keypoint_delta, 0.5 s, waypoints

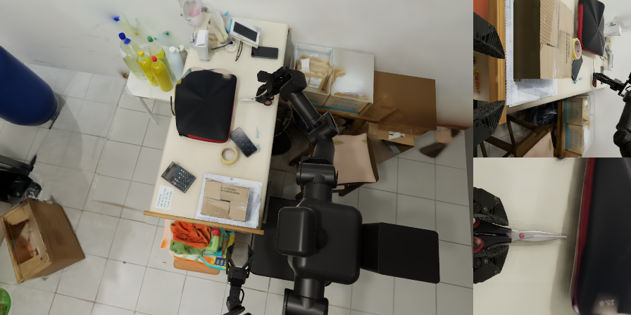R 125 1380 735, -49 87 -4, -6 1 100, 31. L 27 1309 -44, 14 47 87, 99 0 -17, 62. Camera 1415, 0 96 27, 100 0 0

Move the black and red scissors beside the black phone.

R498466398506500511502498448 L500500500505500499496500501
